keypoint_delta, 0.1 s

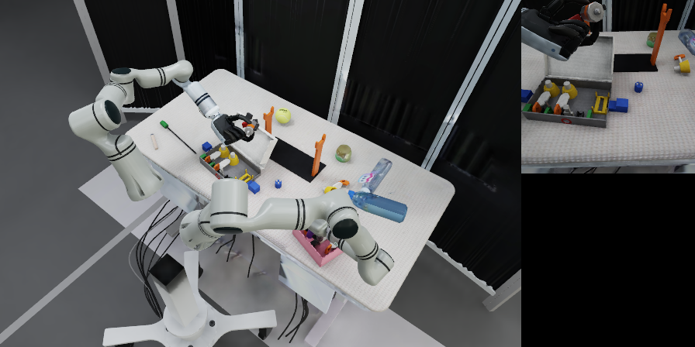R 167 1091 651, -18 98 -4, -67 -9 73, 20, tips -15 98 107, -32 117 133, -29 87 77, -41 86 60, -60 81 54. L -27 922 965, 95 -30 0, 27 88 -38, 29, tips 17 94 112, 42 118 138, 36 84 80, 49 85 63, 64 81 53. Camera 1150, 0 77 64, 100 0 0

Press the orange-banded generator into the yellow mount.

R501499501485499516512502487t500500500i500500500 L500500500492475511508526489t500500500i500500500
